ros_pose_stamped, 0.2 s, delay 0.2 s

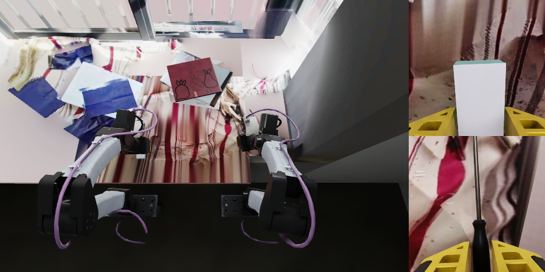R 261 -216 30, 39 28 -87, 25 -95 -19, 14. L 226 199 28, 19 -9 -98, 1 -100 9, 34. Camera -38 -43 863, 35 -2 -94, 0 -100 2
right_pose: {position: {x: 0.2614, y: -0.2164, z: 0.0300}, orientation: {x: -0.963, y: -0.103, z: -0.218, w: 0.123}}
right_gripper: {position: 0.0136}
left_pose: {position: {x: 0.2262, y: 0.1992, z: 0.0280}, orientation: {x: 0.995, y: 0.011, z: 0.093, w: 0.046}}
left_gripper: {position: 0.0338}

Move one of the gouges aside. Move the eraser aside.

right_pose: {position: {x: 0.2627, y: -0.2166, z: 0.0350}, orientation: {x: -0.961, y: -0.107, z: -0.222, w: 0.123}}
right_gripper: {position: 0.0092}
left_pose: {position: {x: 0.2283, y: 0.1998, z: 0.0340}, orientation: {x: 0.994, y: 0.011, z: 0.102, w: 0.041}}
left_gripper: {position: 0.0290}
